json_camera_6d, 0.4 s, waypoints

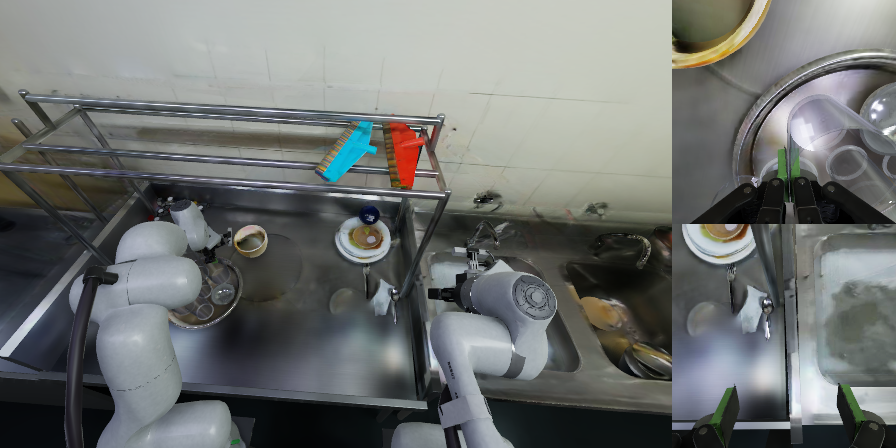R 316 197 769, 1 23 97, 100 5 -2, 87. L -524 155 1197, 0 64 77, 30 74 -61, 4. Camera 1096, 2 -67 -74
{"right": {"position": [0.316, 0.197, 0.769], "rotation": [0.059, -0.971, 0.233, 0.998, 0.055, -0.024], "gripper": 0.087}, "left": {"position": [-0.524, 0.155, 1.197], "rotation": [0.955, -0.230, 0.188, 0.297, 0.737, -0.608], "gripper": 0.004}}

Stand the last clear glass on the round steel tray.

{"right": {"position": [0.316, 0.197, 0.769], "rotation": [0.059, -0.971, 0.233, 0.998, 0.055, -0.024], "gripper": 0.088}, "left": {"position": [-0.526, 0.155, 1.205], "rotation": [0.954, -0.231, 0.189, 0.299, 0.733, -0.611], "gripper": 0.000}}
